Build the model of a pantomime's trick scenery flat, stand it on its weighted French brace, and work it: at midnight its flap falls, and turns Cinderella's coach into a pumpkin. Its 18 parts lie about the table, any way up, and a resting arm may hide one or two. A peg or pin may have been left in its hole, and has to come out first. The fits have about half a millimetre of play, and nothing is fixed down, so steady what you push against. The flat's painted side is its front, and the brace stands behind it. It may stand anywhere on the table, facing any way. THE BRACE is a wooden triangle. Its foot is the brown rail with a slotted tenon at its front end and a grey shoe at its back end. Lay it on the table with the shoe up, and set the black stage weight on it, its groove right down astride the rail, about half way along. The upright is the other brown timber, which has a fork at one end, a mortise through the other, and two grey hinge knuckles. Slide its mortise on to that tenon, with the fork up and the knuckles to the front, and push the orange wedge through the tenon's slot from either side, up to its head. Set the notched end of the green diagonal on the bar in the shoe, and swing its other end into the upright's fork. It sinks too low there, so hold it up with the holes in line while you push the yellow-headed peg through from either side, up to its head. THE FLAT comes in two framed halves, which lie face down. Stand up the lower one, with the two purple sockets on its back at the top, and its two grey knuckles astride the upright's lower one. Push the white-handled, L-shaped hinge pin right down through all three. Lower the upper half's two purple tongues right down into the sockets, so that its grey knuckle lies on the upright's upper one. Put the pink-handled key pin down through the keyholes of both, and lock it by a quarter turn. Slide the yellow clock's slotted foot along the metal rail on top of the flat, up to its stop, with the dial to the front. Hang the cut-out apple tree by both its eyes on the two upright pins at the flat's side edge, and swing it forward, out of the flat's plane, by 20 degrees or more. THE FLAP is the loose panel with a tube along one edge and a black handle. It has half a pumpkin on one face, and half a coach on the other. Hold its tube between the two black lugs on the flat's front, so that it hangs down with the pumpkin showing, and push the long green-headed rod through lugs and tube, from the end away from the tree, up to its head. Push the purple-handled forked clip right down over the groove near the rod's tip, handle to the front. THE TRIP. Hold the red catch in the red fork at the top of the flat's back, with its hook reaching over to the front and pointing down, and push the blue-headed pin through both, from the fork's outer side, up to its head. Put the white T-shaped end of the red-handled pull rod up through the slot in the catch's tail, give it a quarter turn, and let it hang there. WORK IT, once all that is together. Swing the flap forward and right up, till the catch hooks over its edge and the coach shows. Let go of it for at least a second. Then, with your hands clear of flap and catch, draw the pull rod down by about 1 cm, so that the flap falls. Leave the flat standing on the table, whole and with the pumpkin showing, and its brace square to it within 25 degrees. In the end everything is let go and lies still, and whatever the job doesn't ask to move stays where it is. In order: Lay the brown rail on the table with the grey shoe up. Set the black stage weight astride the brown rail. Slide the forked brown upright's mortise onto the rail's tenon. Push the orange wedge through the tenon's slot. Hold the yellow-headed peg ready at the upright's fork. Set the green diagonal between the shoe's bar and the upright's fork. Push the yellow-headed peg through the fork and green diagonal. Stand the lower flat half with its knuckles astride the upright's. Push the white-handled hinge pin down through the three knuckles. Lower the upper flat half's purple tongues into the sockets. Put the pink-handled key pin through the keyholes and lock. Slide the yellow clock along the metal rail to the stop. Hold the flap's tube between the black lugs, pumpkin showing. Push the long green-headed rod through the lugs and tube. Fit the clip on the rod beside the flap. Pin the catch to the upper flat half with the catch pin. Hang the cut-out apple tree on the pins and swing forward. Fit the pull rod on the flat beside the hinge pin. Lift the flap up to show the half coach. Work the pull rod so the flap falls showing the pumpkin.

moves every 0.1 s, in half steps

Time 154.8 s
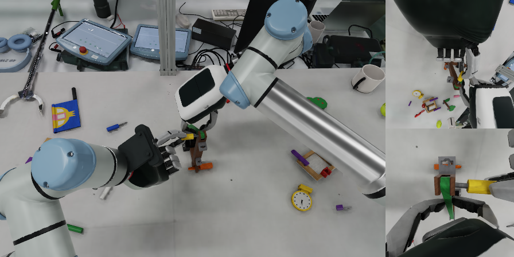C558 R508657348505599487402502480011 L499645339578506563495600496014

R496500499 L522498501
R493500496 L517498498
R489500495 L513498497
R487498495 L511500496
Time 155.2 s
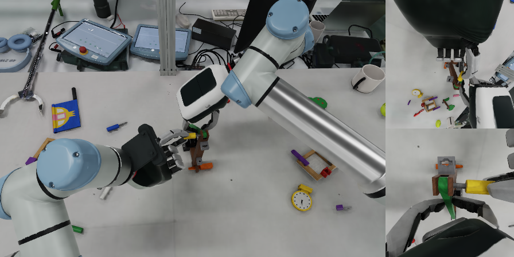C558 R509657349505599487402502481011 L500645339577506563496600496014

R487498495 L509500496
R485498494 L510500494
R485498494 L510500494
R485498494 L508500494
R485498494 L508500494
R485498494 L507500495
R485498494 L507500495
R485498494 L508500494
R485498494 L508500494
R485498494 L507500495
R485498494502498500489 L507500495
R485498494502498500489 L508500494
